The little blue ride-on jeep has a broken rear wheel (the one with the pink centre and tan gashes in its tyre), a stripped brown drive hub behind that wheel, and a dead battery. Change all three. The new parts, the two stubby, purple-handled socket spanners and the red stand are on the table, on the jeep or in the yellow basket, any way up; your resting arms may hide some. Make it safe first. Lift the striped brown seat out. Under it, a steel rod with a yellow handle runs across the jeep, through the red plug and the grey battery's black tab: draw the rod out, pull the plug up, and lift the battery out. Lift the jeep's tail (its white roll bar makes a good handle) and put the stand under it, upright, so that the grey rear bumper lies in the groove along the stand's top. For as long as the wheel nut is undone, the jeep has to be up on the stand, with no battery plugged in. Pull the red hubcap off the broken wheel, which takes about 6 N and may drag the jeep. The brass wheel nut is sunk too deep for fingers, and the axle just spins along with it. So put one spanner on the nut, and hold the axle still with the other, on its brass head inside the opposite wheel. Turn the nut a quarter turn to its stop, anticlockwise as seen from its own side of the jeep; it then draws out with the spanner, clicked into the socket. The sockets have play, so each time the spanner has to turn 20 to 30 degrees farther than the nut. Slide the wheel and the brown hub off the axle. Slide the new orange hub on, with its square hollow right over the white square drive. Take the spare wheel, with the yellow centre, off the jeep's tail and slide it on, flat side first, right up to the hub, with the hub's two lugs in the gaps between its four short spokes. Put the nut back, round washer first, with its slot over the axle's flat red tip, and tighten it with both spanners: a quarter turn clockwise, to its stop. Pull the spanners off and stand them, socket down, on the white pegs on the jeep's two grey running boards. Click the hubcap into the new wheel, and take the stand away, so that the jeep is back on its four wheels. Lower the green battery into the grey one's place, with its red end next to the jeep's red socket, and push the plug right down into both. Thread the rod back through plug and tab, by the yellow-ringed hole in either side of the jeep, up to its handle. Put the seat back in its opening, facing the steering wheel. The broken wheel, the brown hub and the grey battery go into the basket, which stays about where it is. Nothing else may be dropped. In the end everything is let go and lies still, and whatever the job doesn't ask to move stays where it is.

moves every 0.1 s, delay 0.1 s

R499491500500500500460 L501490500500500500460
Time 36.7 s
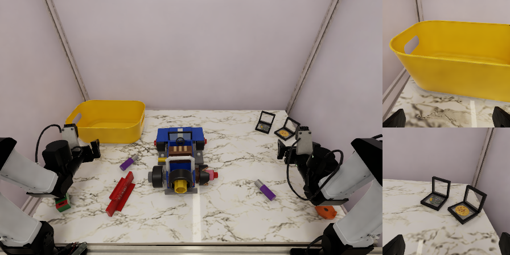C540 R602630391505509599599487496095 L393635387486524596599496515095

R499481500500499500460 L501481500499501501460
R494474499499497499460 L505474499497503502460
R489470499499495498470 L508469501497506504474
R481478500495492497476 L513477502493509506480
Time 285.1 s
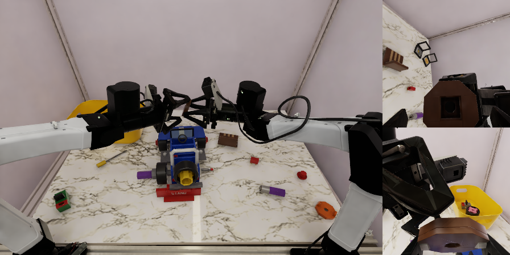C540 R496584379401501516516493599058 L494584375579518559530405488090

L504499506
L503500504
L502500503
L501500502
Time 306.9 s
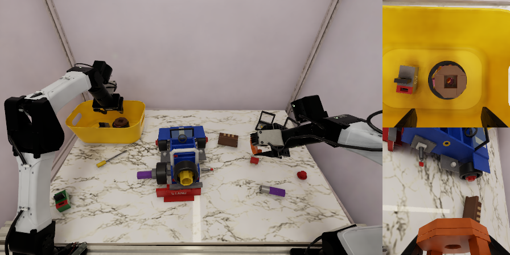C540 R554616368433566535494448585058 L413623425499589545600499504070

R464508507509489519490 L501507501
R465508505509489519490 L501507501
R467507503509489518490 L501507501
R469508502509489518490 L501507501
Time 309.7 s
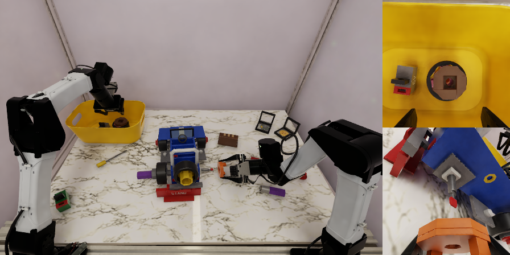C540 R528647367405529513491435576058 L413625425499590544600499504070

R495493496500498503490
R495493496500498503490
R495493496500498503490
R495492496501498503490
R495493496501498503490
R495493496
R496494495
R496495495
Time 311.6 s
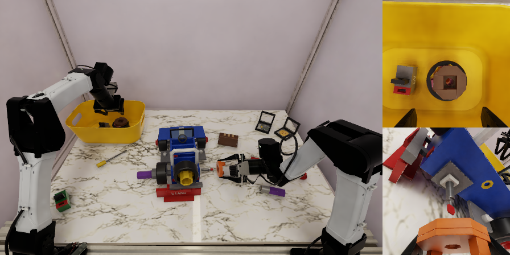C540 R527646366404526512492435575058 L413625425499590544600499504070

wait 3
R497499498
R494498498499499500490
R491498498
R491498500499499500490
R492497502
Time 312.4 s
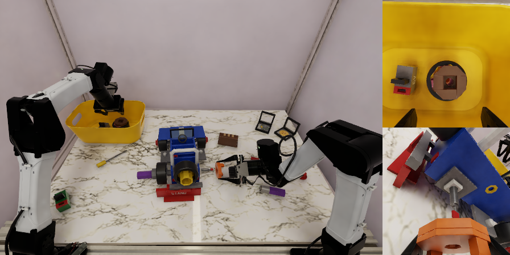C540 R525646364404526509490436576058 L413625425499590544600499504070

R493497505499500500490
R495497507
R496497508
R497498508
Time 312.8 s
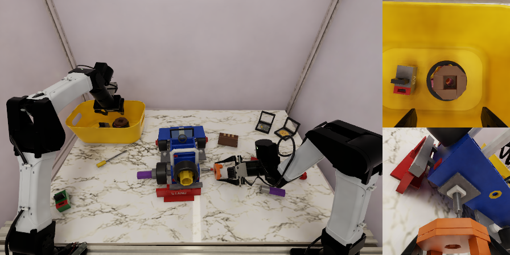C540 R524645364404526508489436576058 L413625425499590544600499504070

R497499507
R497498507
R497498507
R498499508
R498498508
R498498508
R498498508
R498498508
R498498508
R498499507
R499502504
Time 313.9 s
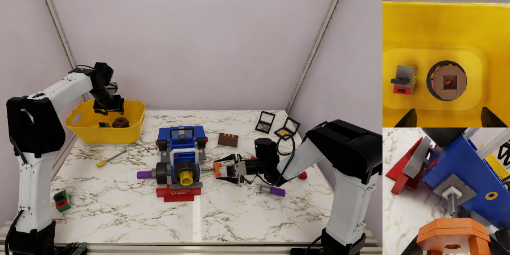C540 R524644365404525508490436576058 L413625425499590544600499504070

R500503501
R501503501
R501502501
R501502501
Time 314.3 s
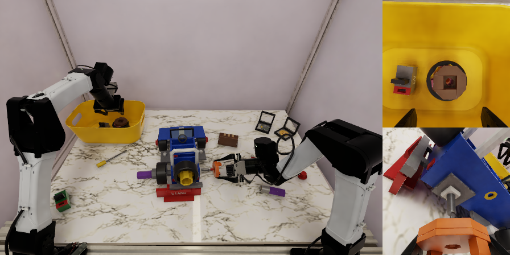C540 R523645365404526508490436576058 L413625425499590544600499504070

R501502501
R501502501
R501502501
R501502501
R501502501
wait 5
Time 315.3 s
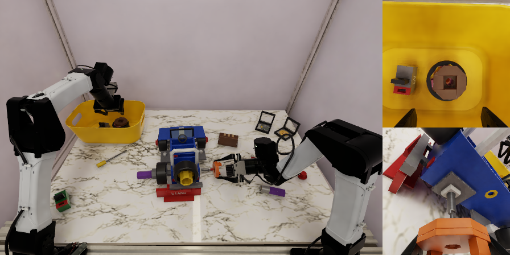C540 R523645366404526509490436577058 L413625425499590544600499504070

hold
R497500500
R495500500
R492500499
R489498499
R486496499
R485495501
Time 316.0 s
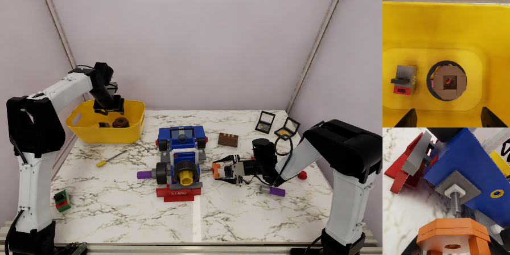C540 R522647365404528509489438577058 L413625425499590544600499504070

R483493502
R481493502503501502490
R477491500503500503490
R473490499504499503490
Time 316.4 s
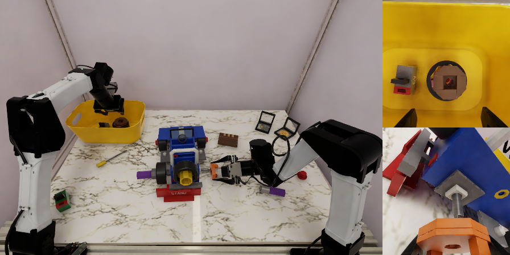C540 R520647365405529510490439579058 L413625425499590544600499504070

R476490499504498503490
R478490500504498503490
R480490500504499503490
R481489500504499503490
